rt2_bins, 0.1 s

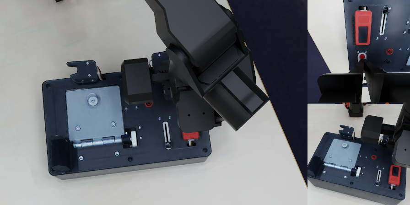R 283 118 102, -4 -1 -100, -23 -97 2, 0. Camera 454 4 873, -21 8 -98, 35 94 0

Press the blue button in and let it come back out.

0 125 129 126 128 128 128 255
